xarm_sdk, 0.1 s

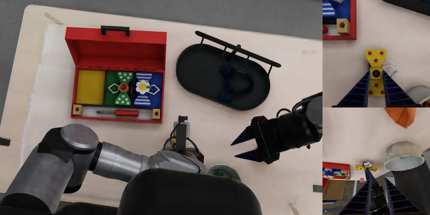R 253 -183 116, -25 58 -78, -91 -42 -2, 31. L 239 -31 47, 40 5 -91, 10 -99 -1, 28. Camera 137 10 1222, 18 2 -98, 14 -99 0
right.set_servo_cartesian([252.8, -183.3, 115.7, -178.9, 39.0, -64.6])
right.set_gripper_position(253)
left.set_servo_cartesian([238.6, -31.0, 46.9, -179.6, -23.9, 5.7])
left.set_gripper_position(227)

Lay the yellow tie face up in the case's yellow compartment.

right.set_servo_cartesian([253.0, -183.3, 115.8, -178.8, 39.0, -64.6])
right.set_gripper_position(249)
left.set_servo_cartesian([249.2, -18.8, 82.7, -180.4, -24.1, 5.9])
left.set_gripper_position(0)
